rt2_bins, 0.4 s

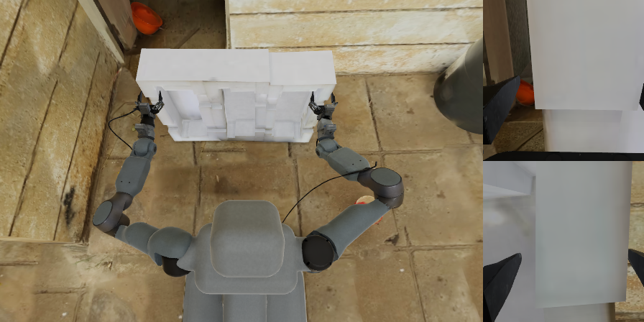R 754 -375 509, 99 0 11, 0 -100 0, 89. L 752 466 512, 100 1 10, 1 -100 -1, 90. Camera -15 10 1568, 36 1 -93, 1 -100 0

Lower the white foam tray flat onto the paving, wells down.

0 87 113 133 149 147 147 29 87 144 132 106 146 109 29
